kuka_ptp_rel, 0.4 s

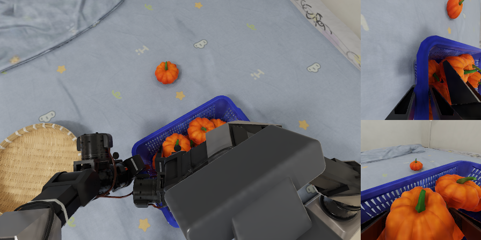R joints 60 136 -96 39 -67 89, 328 -41 79, 66 -39 -64, -52 -86 -1, 85. L joints -29 112 -73 20 -20 -26, 324 72 90, -3 -54 -84, -3 -84 54, 17. Camera 176 46 747, 31 -20 -93, -54 -84 0

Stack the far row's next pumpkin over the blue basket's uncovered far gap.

R: PTP_REL {A1 0.55, A2 -1.45, A3 -3.01, A4 6.19, A5 0.01, A6 1.82}
R: GRIP(85.6)
L: GRIP(0.0)
